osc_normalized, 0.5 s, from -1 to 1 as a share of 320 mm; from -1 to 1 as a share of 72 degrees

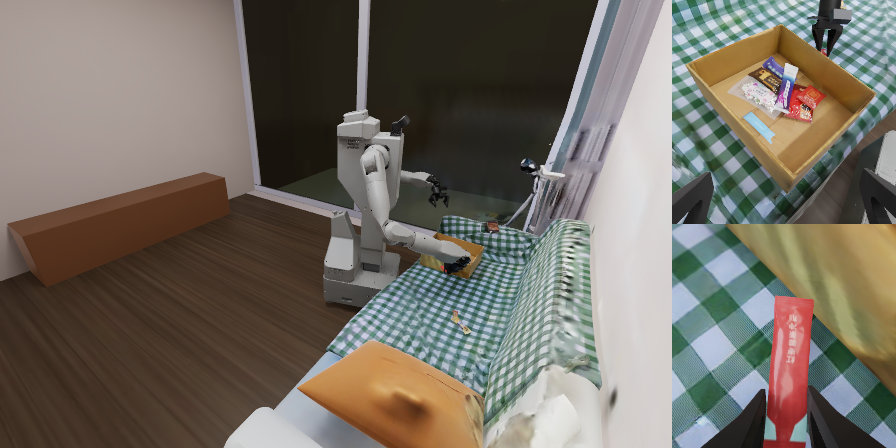R 496 -230 64, -30 51 -81, 86 52 1, 26. L 427 193 322, 33 -75 -57, -88 -46 9, 89. Base. Camera 317 -1975 1154, -26 86 -43, 96 29 0

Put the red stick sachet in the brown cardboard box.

[0.009, 0.007, 0.272, 0.002, -0.243, -0.085, 0.55, 0.000, 0.000, 0.000, 0.000, 0.000, 0.000, -0.98, 0.000, 0.000, 0.000]
